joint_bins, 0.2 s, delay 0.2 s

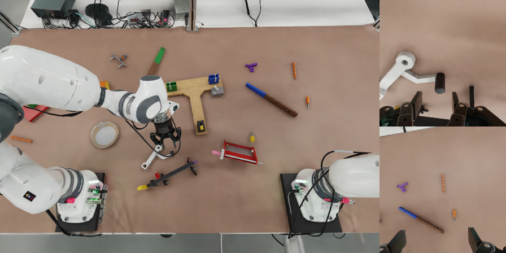R joints -2 0 0 -87 -2 90 8, 568 -549 511, 5 -6 -100, -14 -99 5, 85. L joints -33 14 -23 -139 -32 137 -41, 170 123 78, -48 -10 -87, 22 -97 -1, 45. Camera -53 19 934, 35 1 -94, 0 -100 -1

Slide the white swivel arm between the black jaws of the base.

128 128 128 128 128 128 128 255 127 132 128 128 127 132 129 136
